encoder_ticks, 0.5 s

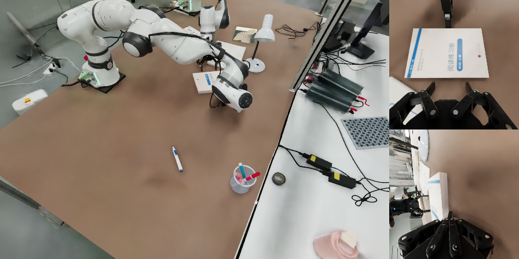R joints -4 69 16 -59 26 95 -42, 612 -293 13, -49 59 -64, 40 -50 -77, 0. L joints -55 56 -1 -86 14 164 -16, 466 -132 9, 27 -32 -91, -77 -63 -1, 88. Camera 861 -1163 862, -24 54 -80, 88 47 6
2002,2836,2228,1371,2341,3127,1567,0,1423,2689,2035,1075,2206,3915,1870,88

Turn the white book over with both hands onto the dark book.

2002,2820,2230,1344,2344,3137,1563,0,1421,2693,2038,1080,2205,3916,1864,89
